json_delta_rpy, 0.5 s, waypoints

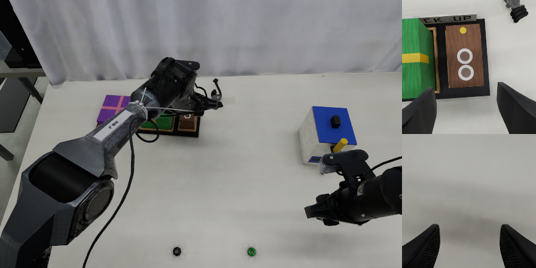R 255 -242 127, 16 3 -99, 18 -98 0, 53. L 516 79 110, 39 0 -92, -4 -100 -2, 50. Camera 75 18 655, 56 3 -83, 5 -100 0

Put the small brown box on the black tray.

{"right": {"position": {"x": 0.0, "y": -0.2, "z": 0.1}, "grip": 0.54}, "left": {"position": {"x": -16.0, "y": -1.4, "z": 49.7}, "rotation": {"roll": -0.4, "pitch": -1.1, "yaw": -0.3}, "grip": 0.50}}
